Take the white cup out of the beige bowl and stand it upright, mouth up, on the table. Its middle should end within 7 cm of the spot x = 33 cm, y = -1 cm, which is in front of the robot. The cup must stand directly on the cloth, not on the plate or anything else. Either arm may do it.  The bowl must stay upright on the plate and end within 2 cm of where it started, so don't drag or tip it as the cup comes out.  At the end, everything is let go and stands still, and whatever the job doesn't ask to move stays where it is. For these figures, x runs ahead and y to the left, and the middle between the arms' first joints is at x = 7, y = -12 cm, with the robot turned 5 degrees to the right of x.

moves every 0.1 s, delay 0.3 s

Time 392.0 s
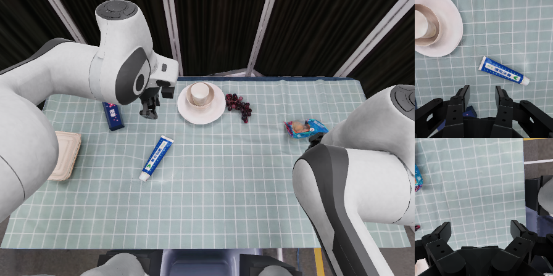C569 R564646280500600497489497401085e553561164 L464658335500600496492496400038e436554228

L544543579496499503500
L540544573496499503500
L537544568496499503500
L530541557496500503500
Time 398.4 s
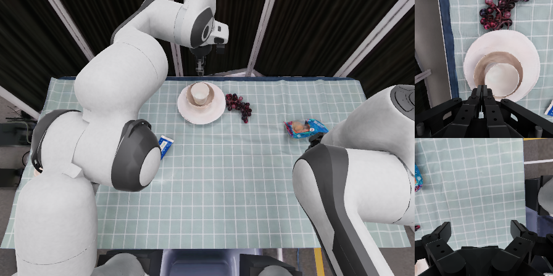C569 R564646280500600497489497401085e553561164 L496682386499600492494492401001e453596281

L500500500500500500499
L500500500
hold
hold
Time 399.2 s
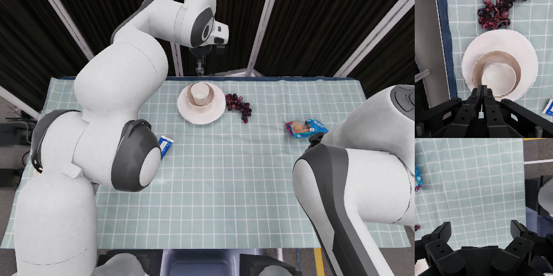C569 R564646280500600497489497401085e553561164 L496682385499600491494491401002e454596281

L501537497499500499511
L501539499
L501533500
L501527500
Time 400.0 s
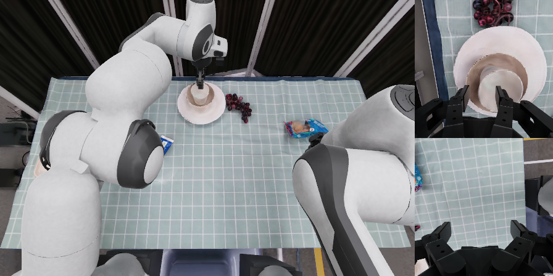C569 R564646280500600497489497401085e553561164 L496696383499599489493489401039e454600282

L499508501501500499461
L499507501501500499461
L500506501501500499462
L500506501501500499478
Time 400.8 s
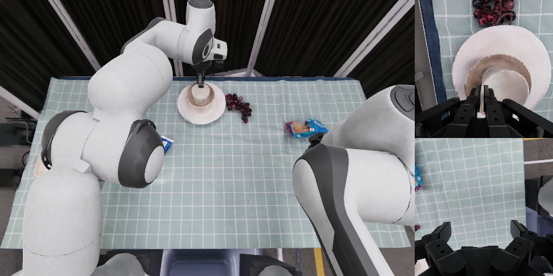C569 R564646280500600497489497401085e553561164 L496699383499599489493489401005e454601283

L500505500
L500505500
L500504500
L500504500
L501501500
L501497499
L501488499
L501478499
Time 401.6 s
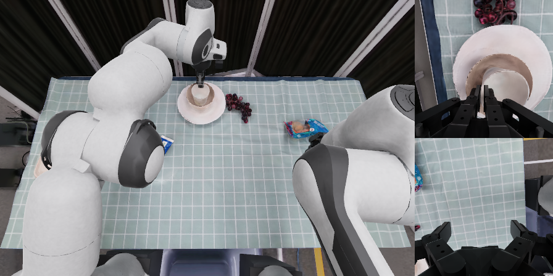C569 R564646280500600497489497401085e553561164 L496699383499599490494490401005e454601283

L501464499
L500450499
L500442498
L499439496
L499447495
L499457494
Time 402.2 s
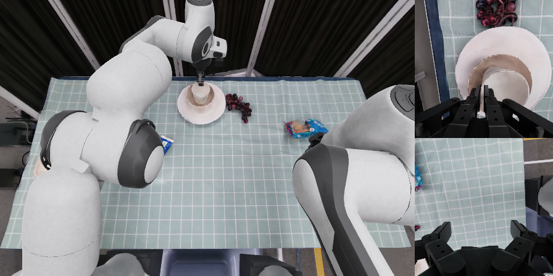C569 R564646280500600497489497401085e553561164 L496696384500600490494490401005e454600282

L499469493
L500478493
L500481493
L500482494
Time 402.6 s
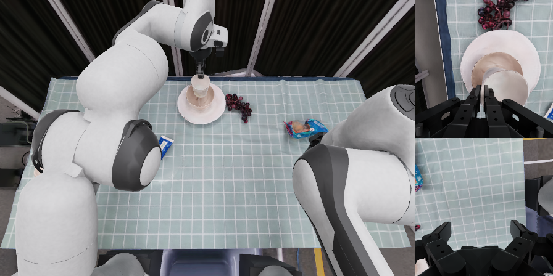C569 R564646280500600497489497401085e553561164 L496685385500600491494491401005e453597281

L500482494
L500482494
L500482495
L500485496
L501490497
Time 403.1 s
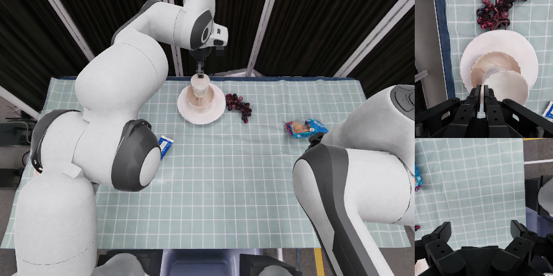C569 R564646280500600497489497401085e553561164 L496684384500600490494490401005e453596280

L501497498
L500502499
L500505500
L499505500
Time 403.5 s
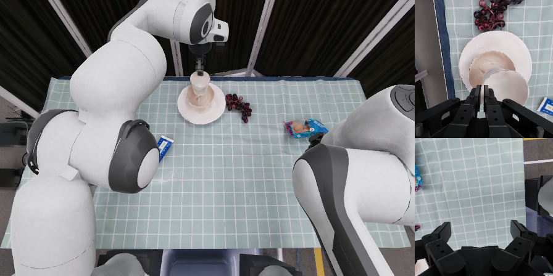C569 R564646280500600497489497401085e553561164 L496679383500599490493490401005e453594280

L499505500
L499504501
L500503501
L500502502
L500502503
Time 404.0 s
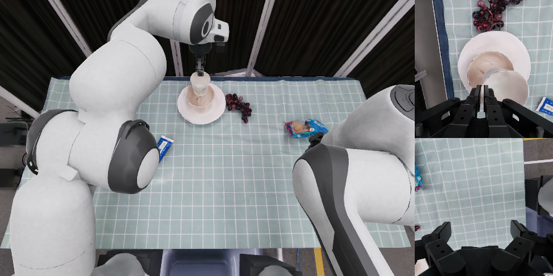C569 R564646280500600497489497401085e553561164 L496679383499599489493489401005e453594279

L500501503
L499501498
L497501492
L493501477
L489499463
L483494441
L478490424
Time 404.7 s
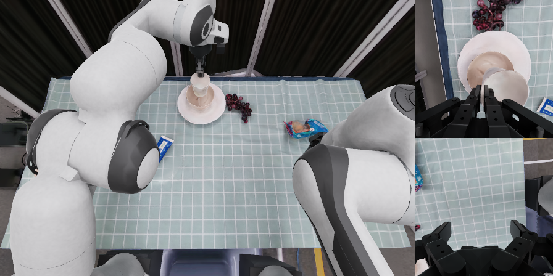C569 R564646280500600497489497401085e553561164 L496681382500599489493489401005e453593279

L473488409
L470488399
L468490395
L468493394
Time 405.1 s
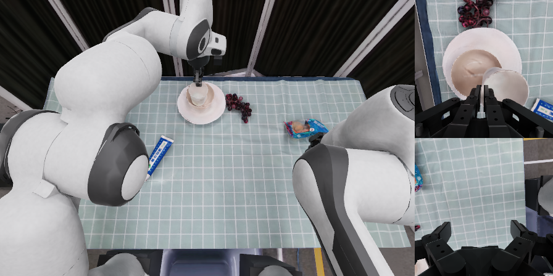C569 R564646280500600497489497401085e553561164 L494683371500599489493489401005e450583272

L468496396
L469498399
L469500401
L470501403
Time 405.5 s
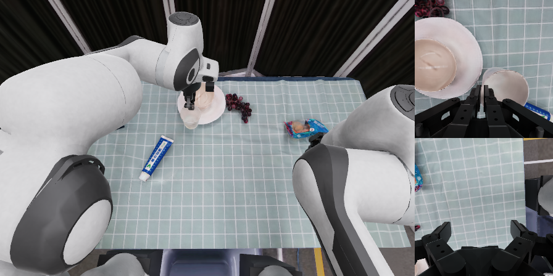C569 R564646280500600497489497401085e553561164 L487682345500599488493488401005e445566254

L470503406
L470504407503500500496
L472507413503500500496
L474509419504500500496
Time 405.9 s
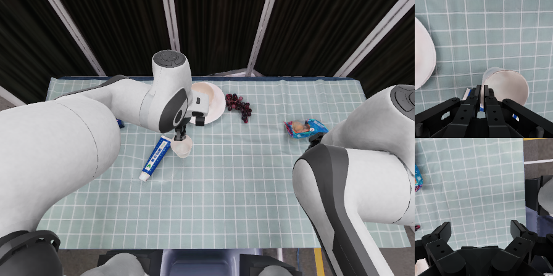C569 R564646280500600497489497401085e553561164 L480685319499599487493487401005e441556236

L479512430504500500496
L483515439503501499496
L488518454503501499496
L491520466
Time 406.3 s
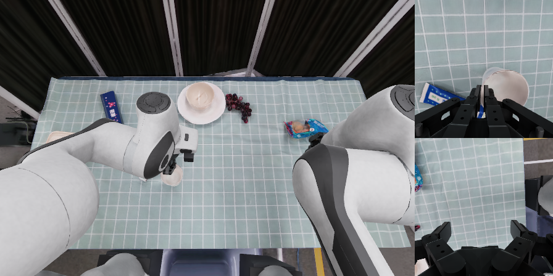C569 R564646280500600497489497401085e553561164 L473688297499599487494487401005e437553219

L495518480
L499516489
L502513495
L504512497
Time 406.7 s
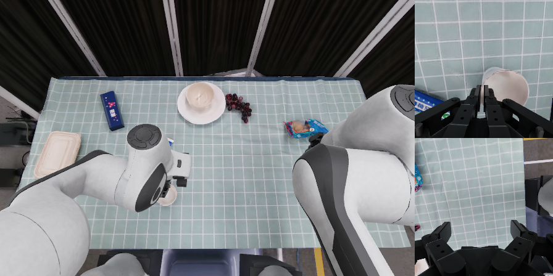C569 R564646280500600497489497401085e553561164 L468695281499599489493489401005e435552210

L504513498
L504514497
L504512497
L504510497
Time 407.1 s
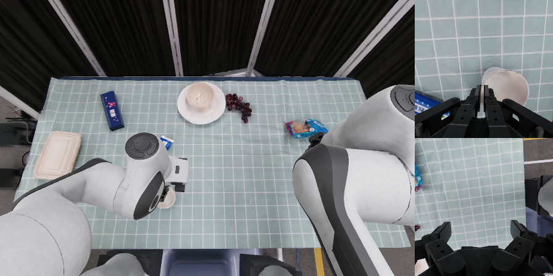C569 R564646280500600497489497401085e553561164 L467698280499600491493491401005e435552211

L504507497
L504505498
L504504498
L504504498
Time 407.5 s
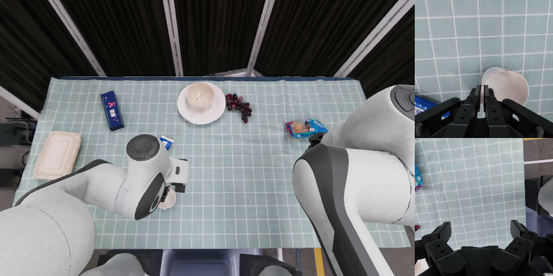C569 R564646280500600497489497401085e553561164 L467700280499600490493490401005e436552213

L504504498
L503504498
L502503499
hold
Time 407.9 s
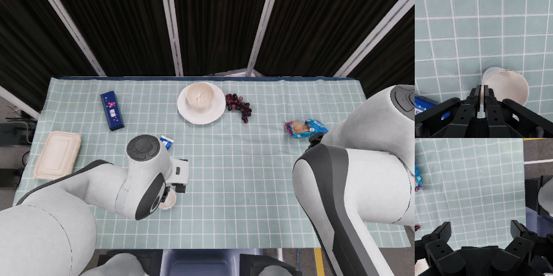C569 R564646280500600497489497401085e553561164 L467700280500600490493490401005e436552214

hold
hold
L500498501
L500498501
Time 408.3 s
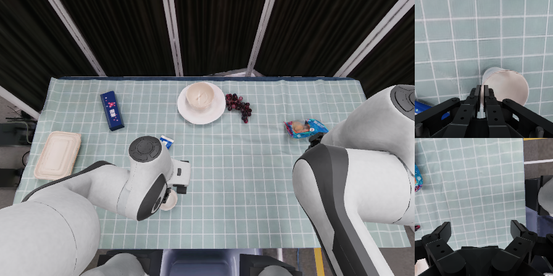C569 R564646280500600497489497401085e553561164 L468702279500599490493490401005e437552215

L500498501
L500498501
L500498501
L500498501
hold
L500499501500500500534
L499499500500500500534
L499499500500500500534
L499499499500500500521
L499499499500500500509
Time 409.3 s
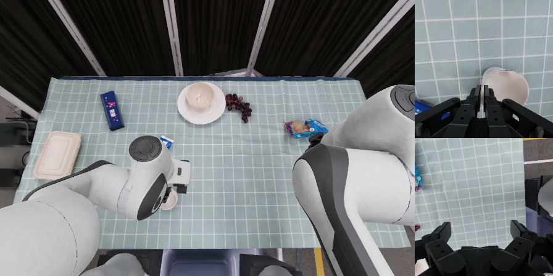C569 R564646280500600497489497401085e553561164 L468701279500600490493490401011e437552215

hold
hold
hold
hold
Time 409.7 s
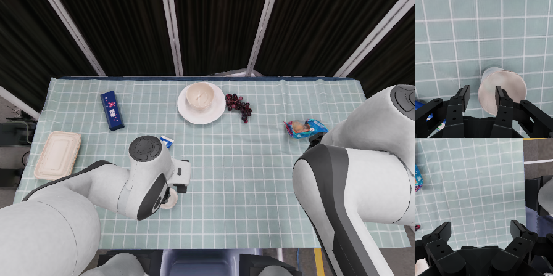C569 R564646280500600497489497401085e553561164 L468701280500600490493490401038e437552215

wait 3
L499495500
L499491500
L499478502
L499466504
L500454506
L499447507
L498453506
L497463504
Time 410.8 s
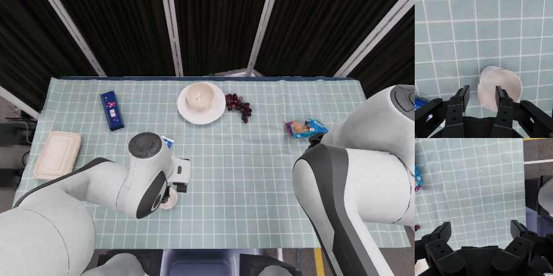C569 R564646280500600497489497401085e553561164 L468697279499599489493489401039e435552210

L496479502
L496491501
L496498501
L496501501
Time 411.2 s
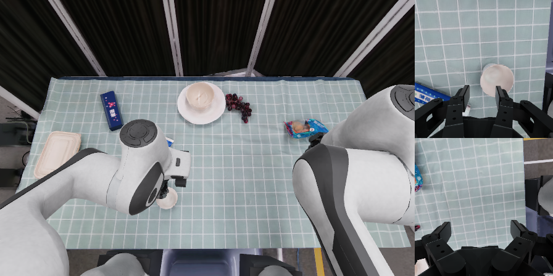C569 R564646280500600497489497401085e553561164 L469684281500599490492490401039e431553198

L496501501
L496501501
L496501501
L497501501
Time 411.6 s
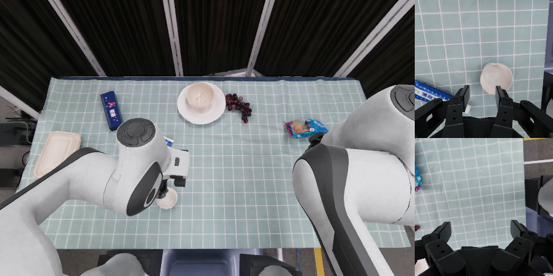C569 R564646280500600497489497401085e553561164 L469682281501600490493490401039e430553196

L497501501
L498501501
L498501501
L498501501
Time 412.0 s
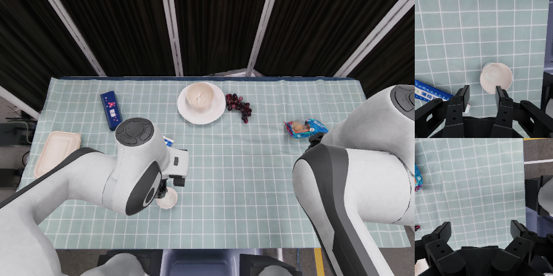C569 R564646280500600497489497401085e553561164 L468682281501600490493490401039e430553196

L498501501
hold
hold
hold
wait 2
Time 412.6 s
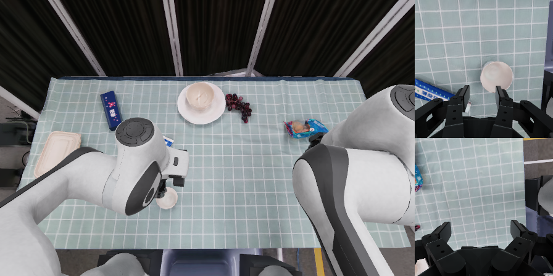C569 R564646280500600497489497401085e553561164 L468682281500600490492490401039e430553196

hold
hold
hold
hold
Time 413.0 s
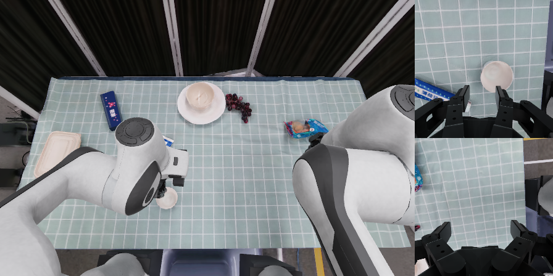C569 R564646280500600497489497401085e553561164 L468682281500600490492490401039e430553196

hold
hold
hold
hold
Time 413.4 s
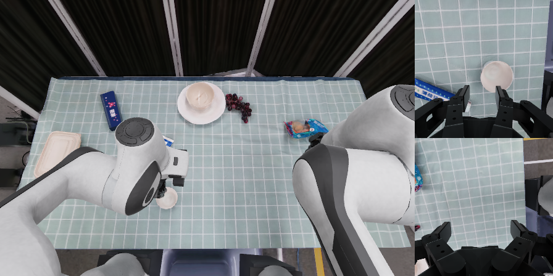C569 R564646280500600497489497401085e553561164 L468682281500600490492490401039e430553196

hold
hold
hold
hold
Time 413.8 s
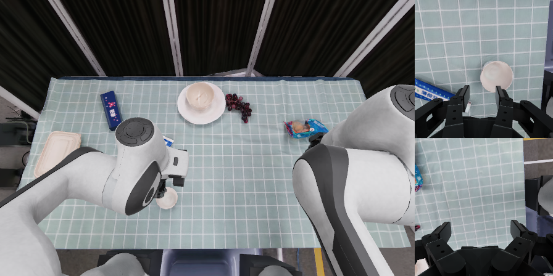C569 R564646280500600497489497401085e553561164 L468682281500600490492490401039e430553196

done
